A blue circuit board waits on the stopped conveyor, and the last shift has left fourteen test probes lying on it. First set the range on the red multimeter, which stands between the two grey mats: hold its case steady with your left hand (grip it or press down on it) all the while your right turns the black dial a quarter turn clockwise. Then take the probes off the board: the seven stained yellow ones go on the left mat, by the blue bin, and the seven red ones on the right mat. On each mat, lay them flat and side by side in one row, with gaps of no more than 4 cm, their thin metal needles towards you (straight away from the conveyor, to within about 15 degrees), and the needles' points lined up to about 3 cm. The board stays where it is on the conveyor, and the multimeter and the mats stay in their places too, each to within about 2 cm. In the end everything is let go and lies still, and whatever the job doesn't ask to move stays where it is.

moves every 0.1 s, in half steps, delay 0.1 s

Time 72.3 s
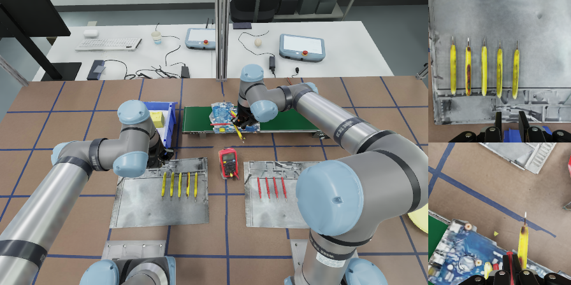C561 R533706384500600499413500451007 L449693336500600500400500493022

R592416410500584500493 L657504675500464500500
R623446373500620500493 L663504681500464500500
R645470349500646498493 L667504683500464500500
R659488335500662498493 L667504683500464500500
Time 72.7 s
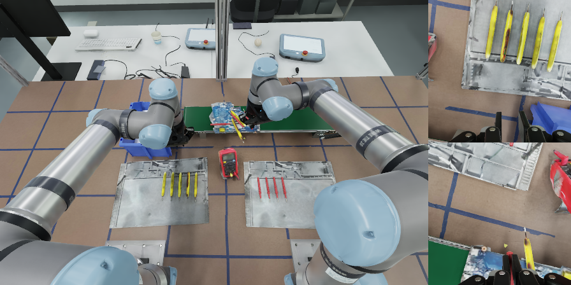C561 R543695375500600499402500480007 L467693356500600500402500479022

R665502327498672498493 L669504685500464500500
R667542323498676498493 L669504685500464500500
R669580321498678498493 L669504685500464500500
R657624333500680498493 L667506683500464500500
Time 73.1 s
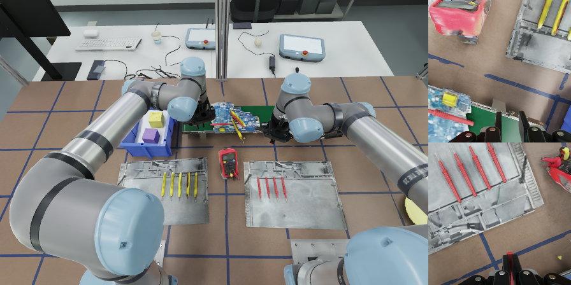C561 R565696352500600498417501556007 L490693382500600500407500462022

R643656345500680496493 L667506683500464500500
R611650377500680496493 L655506669500466500500
R584634406498680496493 L645506657500468500500
R552592438498680496493 L615506623498476500500
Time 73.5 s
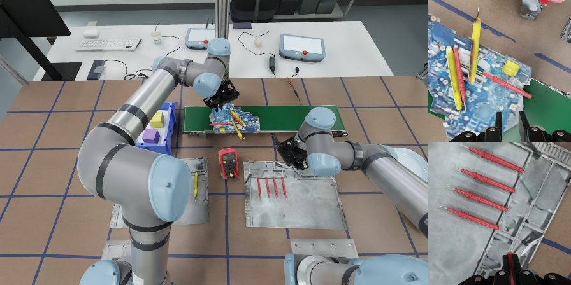C561 R580712337500600498469502595007 L507693401500600500413500451022

R530558464498680496493 L588506594498482500500
R516532480498680496493 L556504560498490500500
R508516490498680496493 L534504534
R504508494500680494493 L518504518
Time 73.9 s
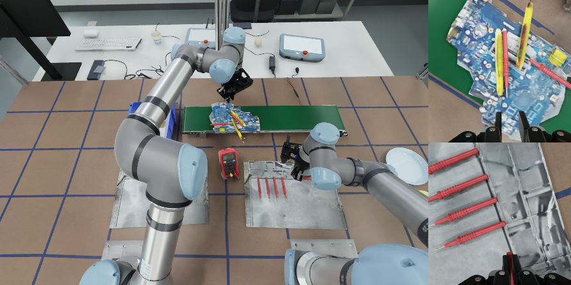C561 R585721331500600497542503590007 L518693414500600500417500444022

R502504496498682494493 L510504508
R502502498498666494493 L504504504
R502502498498650494493
R500502500500610496493
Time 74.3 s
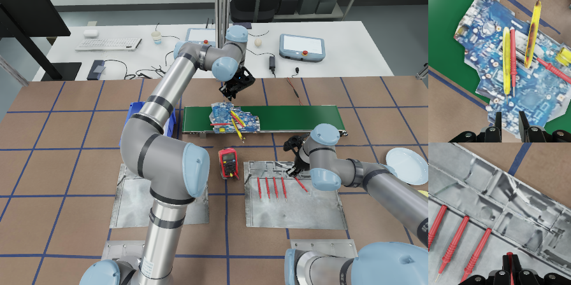C561 R585721331500600496591502541007 L520693416500600500418500443022

R500500500500574496493
R500500500500542498493
R500500500500522498493
R502500500500510500493
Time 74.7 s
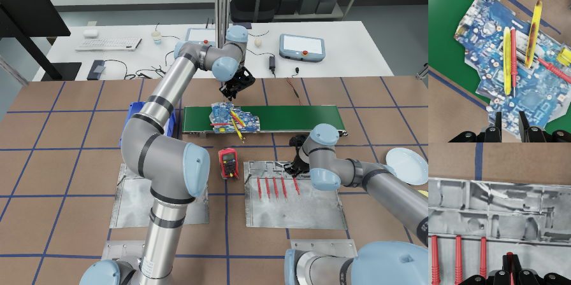C561 R585721331500600496600500504007 L520693416500600499418500443022

hold
hold
L500496500
L500494500
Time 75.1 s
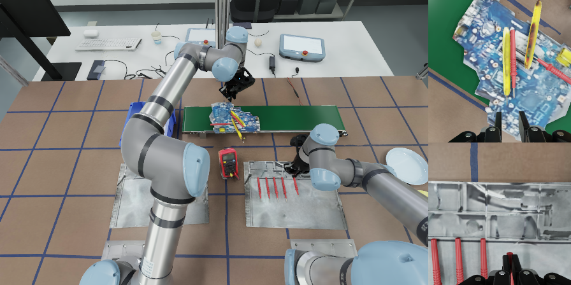C561 R586721331500600496600500501007 L520694416500600499418499443022

L500496500
hold
hold
hold
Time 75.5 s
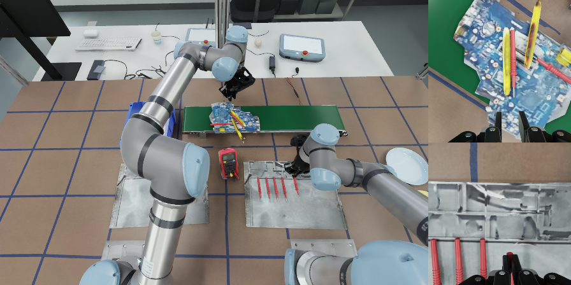C561 R586721331500600496600500501007 L520693416500600500418500443022

hold
hold
R498514500 L510500488
R498528500 L518500476
R500552500 L542500444
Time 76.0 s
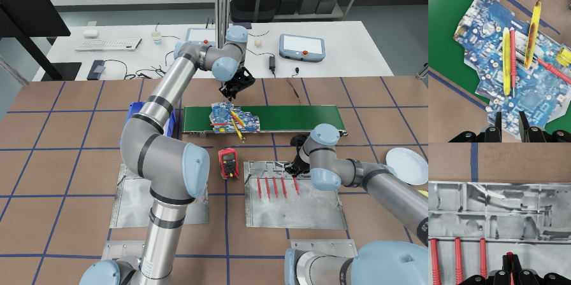C561 R586722331500600496600500501007 L520693415500600500418500443022

R500572498 L562500416
R500568498 L577500394
R500556498 L587500380
R500538498 L587512378
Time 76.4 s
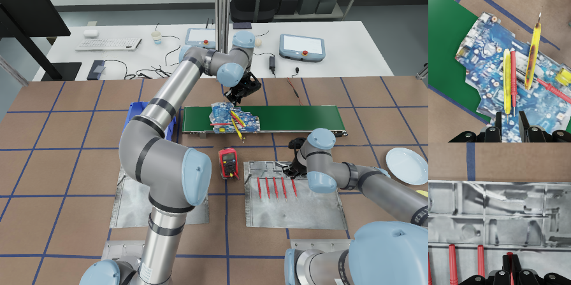C561 R586729331500600496600500501007 L528693405500600500418500443022

R500524498 L587524378
R500514500 L568550404
R500508500 L550574430
R500504500500500500515 L530594458
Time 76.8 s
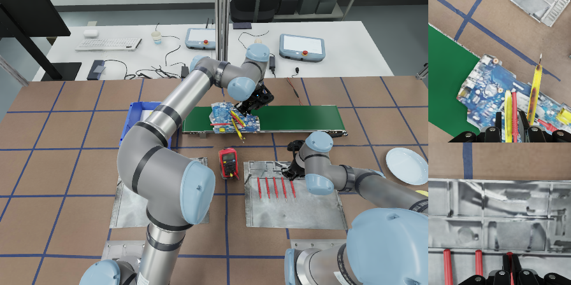C561 R586732331500600496600500501007 L537696393500600500418500443022

R500504500500500500515 L518604476
R500500500500500500515 L510598488
R500498500500500500515 L504596492
R500462500500500500511 L502574496
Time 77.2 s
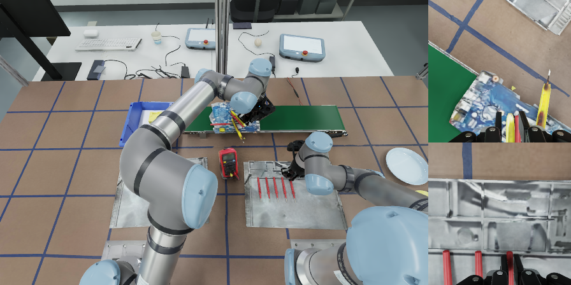C561 R586732331500600496600500501022 L539708389500600500418500443022

R500426500 L502554496
R500366502504502500500 L502534498
R500320502508502500500 L502522498
R500302500508502500500 L498514502
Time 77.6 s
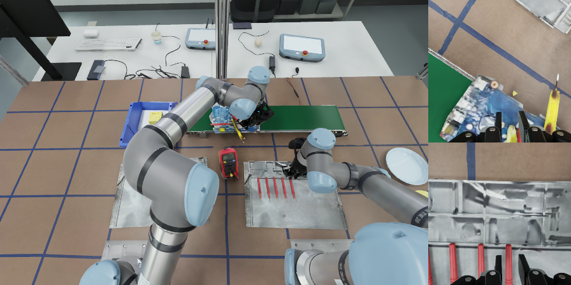C561 R586725331500600496600500501022 L539713389500600500418500443022

R500298498508502500500 L494510508
R498330498 L486508520
R498364498 L476508532
R498408498 L476506532
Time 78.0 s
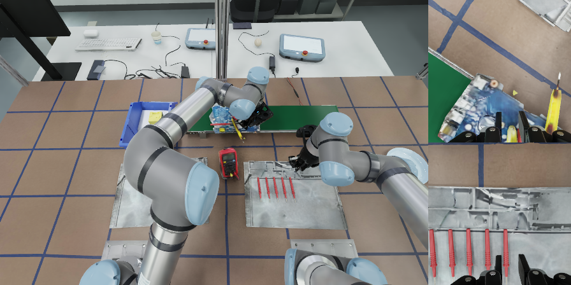C561 R586700331500600500600500501022 L538714391500600500418500443022

R500442498 L480506528
R500466498 L486508520
R500482500 L490508512
R500490500 L494510506500500500478
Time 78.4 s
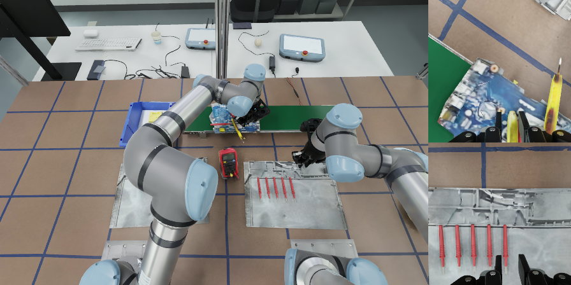C561 R586694331500600500600500500022 L536714394500600500418500443022

R500494500 L496510502500500500478
R500494500 L498510502500500500478
R500496500 L498510500
L498504496498500502489
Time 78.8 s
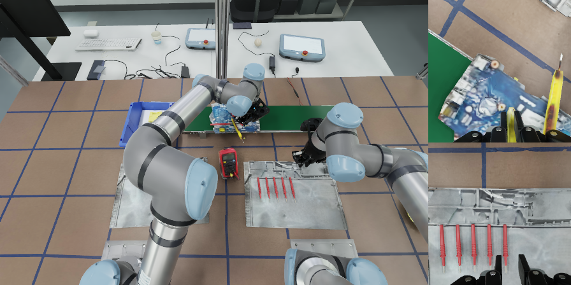C561 R585693331500600500600500500022 L536714394500600501418501443008

L498506496
L498506496
L498506496
L498506496
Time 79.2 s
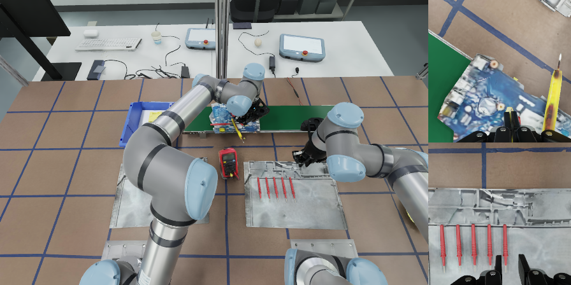C561 R586693331500600500600500500022 L536714394500600500418500443005

L500506498
L500506498
L500506498
L500506498
L500506498
L500506498
L500506498
L500506498
L500506498
L500506498
L500496498
L500486498
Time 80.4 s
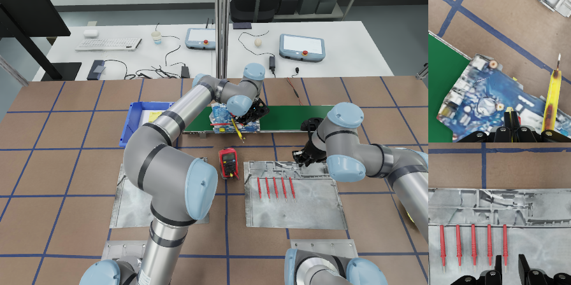C561 R586693331500600500600500500022 L536714394500600500418500443004

L500450498
L500414498
L486388492502492498500
L472372486502486498500
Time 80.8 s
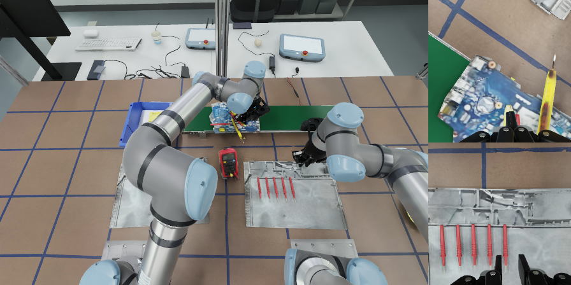C561 R586693331500600500600500500022 L535710394499600499418499443000

R494500506500498500500 L428394462502454498500
R500500500 L500500500500500500500
L500500500500500500500
L516516510500510500500
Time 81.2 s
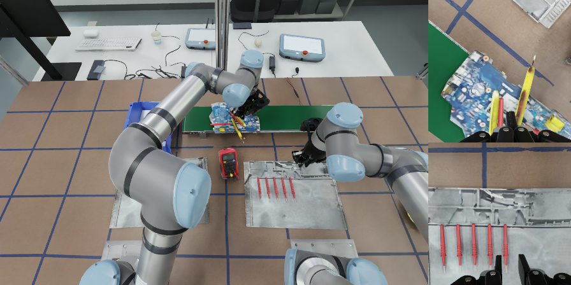C561 R585693331500600500600500501022 L531699392500600500423499436000

L514508508500508500500
L508502504
L504500502
hold
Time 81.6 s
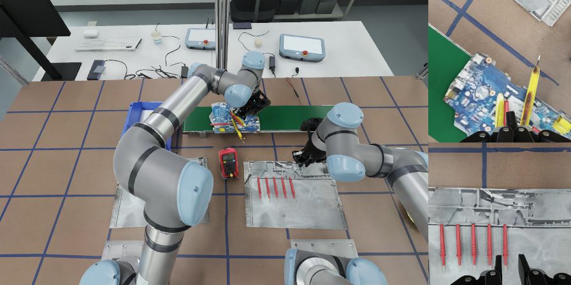C561 R586693331500600500600500501022 L533701393500600499421499439000

hold
hold
L488486496500508500500
L476474492500516500500
L458456486500534500522
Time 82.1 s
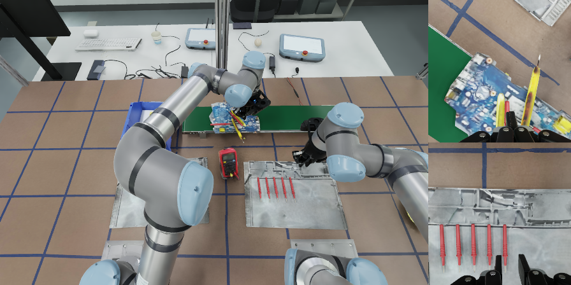C561 R586693331500600500600500501022 L533701393500600499420499440000

L444442484502550498522
L454450486502548498522
L466464490502540498522
L478478494500526500512
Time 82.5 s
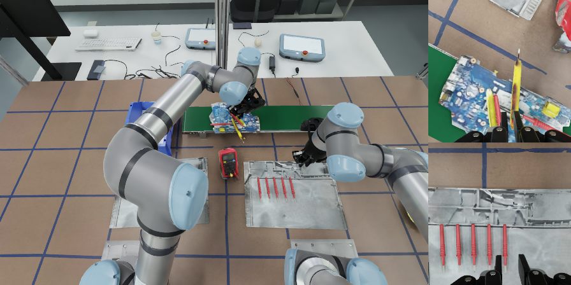C561 R586693331500600500600500501022 L528696391500600500411500454016

L488486496500514500500
L494492498500508500500
L496494498
L496494498
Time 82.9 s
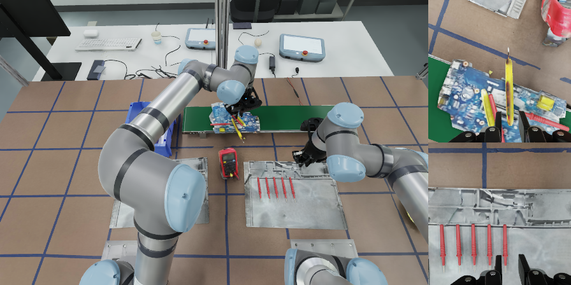C561 R586693331500600500600500501022 L526694391500600500407500462022

L498496498
hold
hold
hold
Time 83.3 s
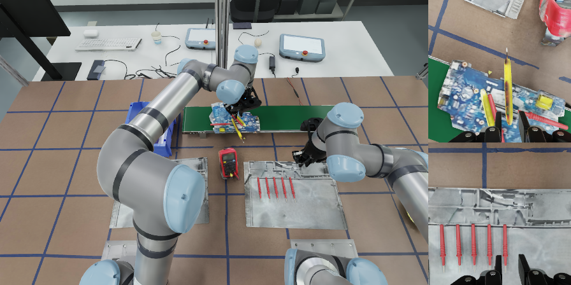C561 R586693331500600500600500501022 L526693390500600500407500463022

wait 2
L500512498
L500524496500496500500
L500552492
L500576490500494500500
L500596492
L502610492
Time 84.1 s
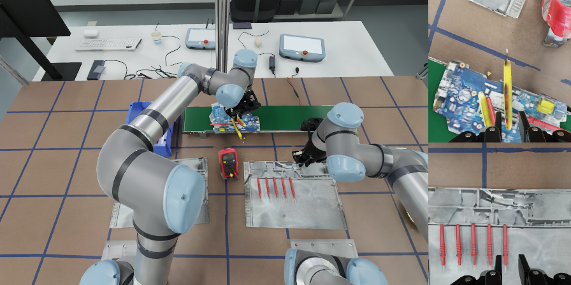C561 R586693331500600500600500501022 L526698390500600500408500461022

L502606494
L502596496
L502574498
L500554498
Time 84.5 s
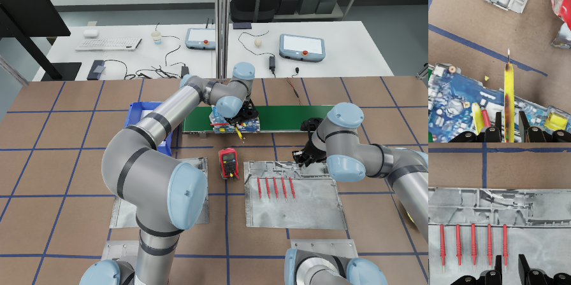C561 R586693331500600500600500501022 L526710389500600500408500460022

L500534498
L500522498
L500514498
L502510500
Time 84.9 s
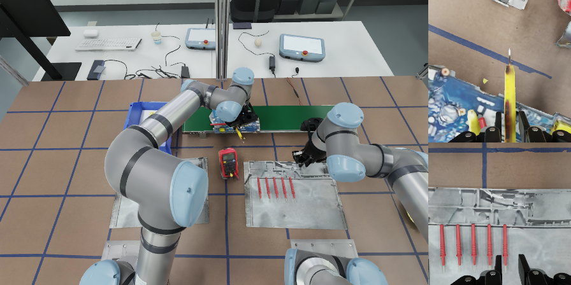C561 R586693331500600500600500501022 L526714389500600500408500460022

L502508500500500500478
L502506500500500500478
L502500500500500500478
hold
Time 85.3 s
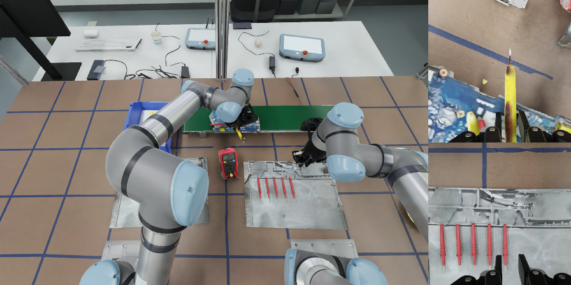C561 R586693331500600500600500501022 L526715389500600500408500460017

L500470500500500500488
L500444500500500500491
R496500504 L496404498500500500491
R494500508 L494370496500500500491
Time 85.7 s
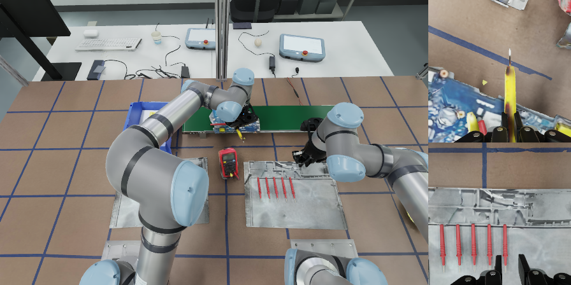C561 R586693331500600500600500501022 L526714389500600500408500460010

R470500538500492500493 L464370476500504500491
R448498568500486500493 L436380458498506500491
R415498610500476500493 L390412429496512500491
R387498643500468500490 L354442403494518498491
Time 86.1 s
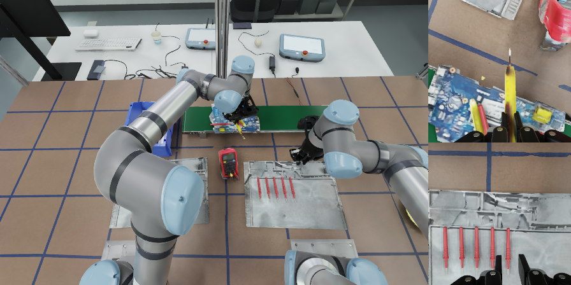C561 R583693334500600500600500504020 L522700386500600499408499461010

R367500667500464500500 L327466383492522498491
R353500681500460500500 L311480371490524498491
R347502689500460500500 L303488363490526498491
R343502693500458500500 L299494359490526498491
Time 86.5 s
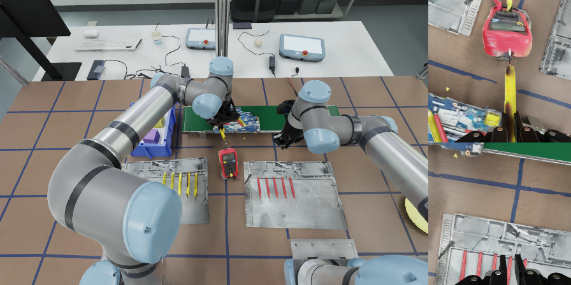C561 R568693353500600500598500518013 L503694374500600496405498469010

R343504693500458500500 L297496357490526498491
R341504693500458500500 L297496357490526496491
R341504693500458500500 L297504357490526496491
R341504693500458500500 L297510357490526496491
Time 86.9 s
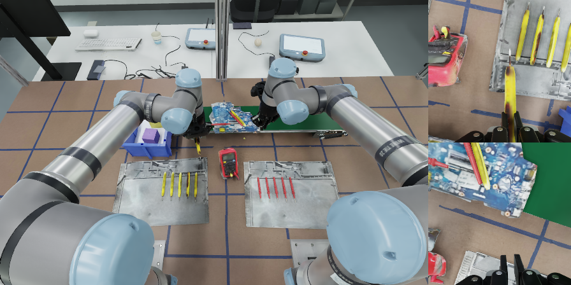C561 R549693377500600500594500535012 L478694357500600491402498480010

R347504685500460500500 L297550357490526496491
R353504679500460500500 L299588357490526496491
R375504651500468500500 L315628371490524496491
R397504623500476500500 L333656381492522498491
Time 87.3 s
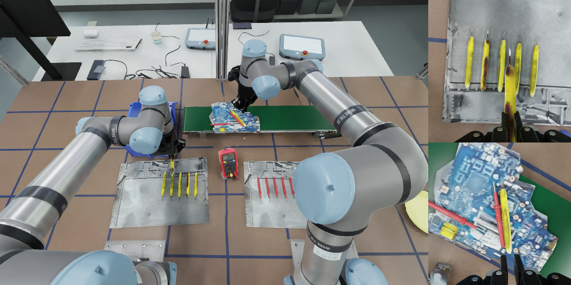C561 R529693402500600500585500552012 L451701338500599486400499492010

R428502584500484500500 L374644409494516498491
R454502552500490500500 L408624432496510498491
R474502530 L444584456498506500491
R486502514 L468552474
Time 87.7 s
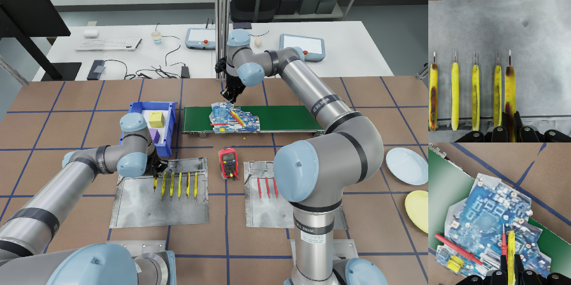C561 R521693411500600500582500557012 L437716328500599484400500498010

R494502508 L482528486
R496502504 L490512494
L494506498
L498502500
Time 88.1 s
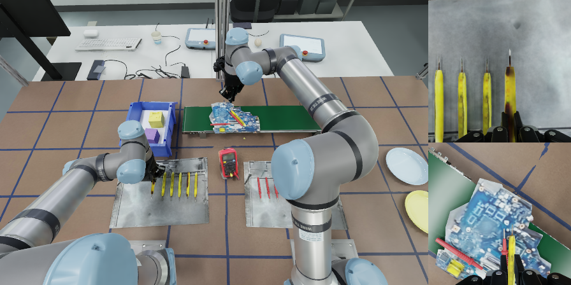C561 R520693412500600500581500558012 L434721326500599483400500499010

hold
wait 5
R494500506 L500512502
R488500514 L500526502
R474510534 L498550502500498498491
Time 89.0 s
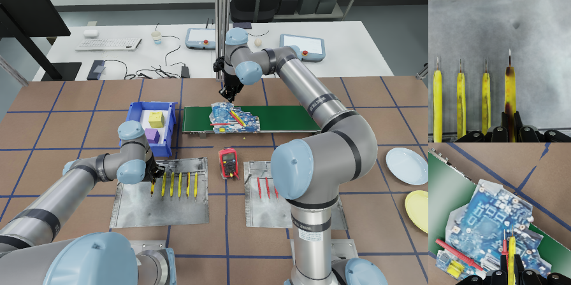C561 R520693413500600500581500558012 L434722326500599483400500499010

R460522550 L498570500
R456548556 L498566498
R456572556 L498556498
R468592542 L498538498
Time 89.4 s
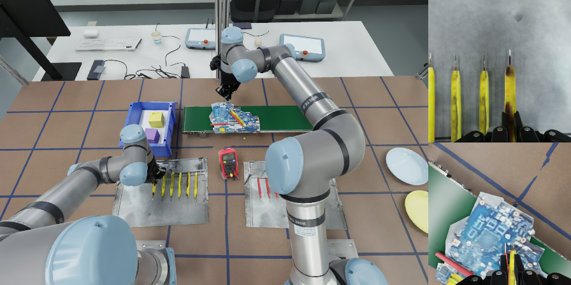C561 R516696418500600500581500558012 L434728326501599483400500498010

R478604528 L500522498
R488598516 L500512498
R494590508 L500508498
R498568502 L500506498500500500514
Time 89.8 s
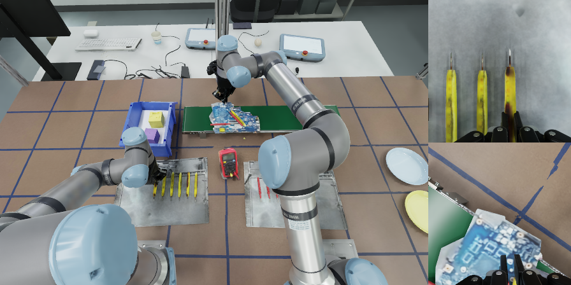C561 R513708422500600500581500558012 L434731326501599483400500498010

R500548500 L500506498500500500513
R500530500 L500502498500500500513
R500518500 L500498498500500500513
R504510496 L500462500504500500508
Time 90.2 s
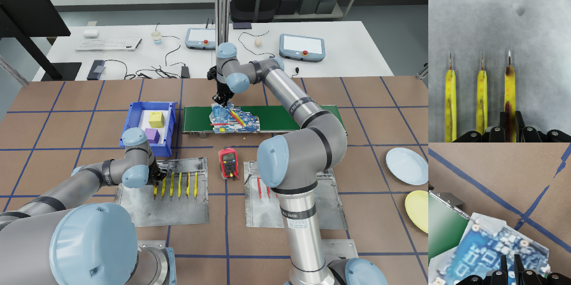C561 R513713422500600500581500558012 L434732326501599483400500498018

R506506490 L500426500506500500500
R516504478 L498368502518500500500
R524498468 L498322504530502502500
R530494462 L498304504532502502500
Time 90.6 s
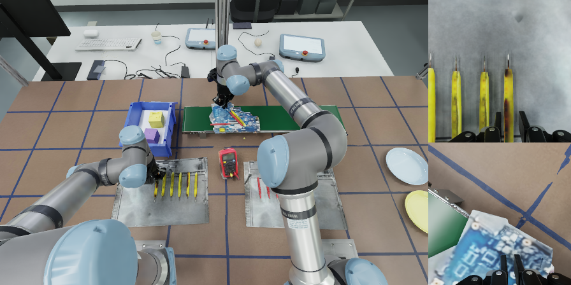C561 R514715420500600499581501558012 L434722326501599487400501498022

R536494456 L500300502530502502500
R536494454 L500332500520502500500
R538494452 L500366500512502500500
R532496460 L500410498506500500500
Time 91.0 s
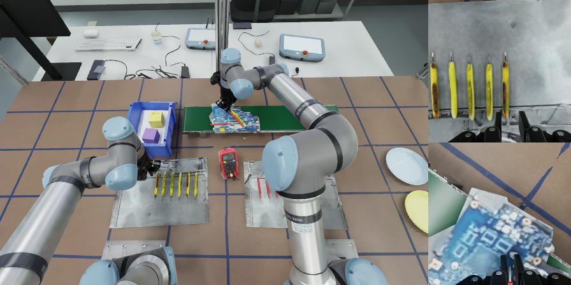C561 R517715416500600499581501558012 L434702327500600498400500499022

R526498468 L500442500
R518498480 L500466500
R510498488 L500482500
R506498494502500500488 L500490500
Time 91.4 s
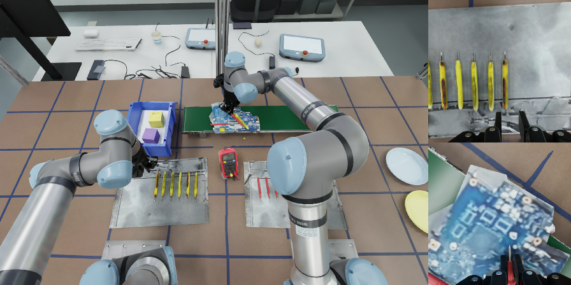C561 R520715411500600499581501558012 L434694326500600499400500499022

R504498498502500500488 L500492500
R502498500502500500488 L500494500
hold
R500498502500500500490
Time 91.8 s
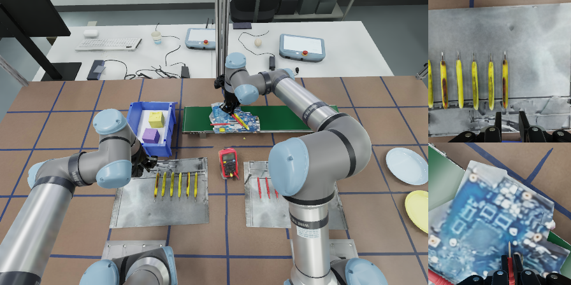C561 R521715411500600500581500558010 L434693326500600500400500499022

R500498502500500500490
R500500502500500500490
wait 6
R500494498
R500482498
R500444500 L500502500
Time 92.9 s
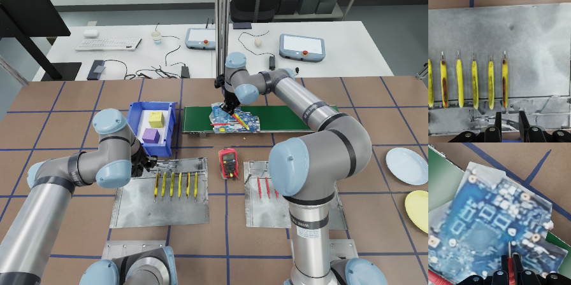C561 R521715411500600500581500558010 L434693327500600500400500499022

R500408500 L502502502
R508380488500492500490 L520500518500496500500
R518368474500486500490 L540500536500492500500
R548390434502458500490 L580498572500484500500
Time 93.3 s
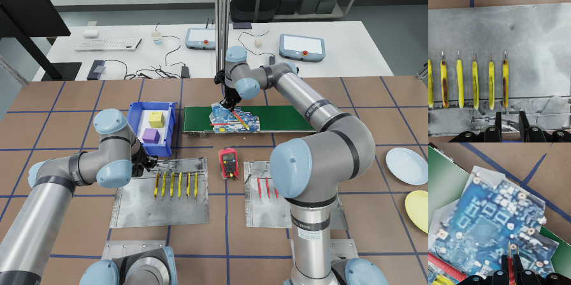C561 R521706410500600499581500559010 L434693327500600500400500498022

R576414398502432500490 L615498603502478500500
R603446357502402500490 L645498629502472500500
R623468331502380500490 L665498647502468500500
R635482315502366500490 L679500655500466500500
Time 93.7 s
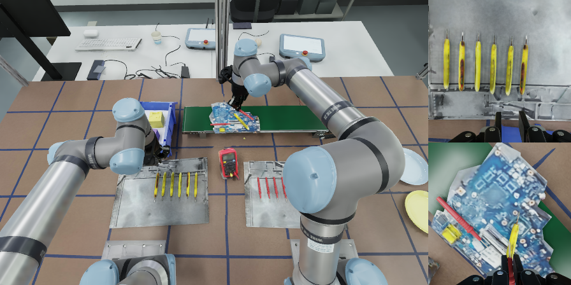C561 R529695400500600500563500577010 L446693338500600500400500490022

R641490305502358500490 L685500661500466500500
R643496301502356500490 L689500661500466500500
R643498299502354500490 L691502663500466500500
R643500297502354498490 L691502663500466500500
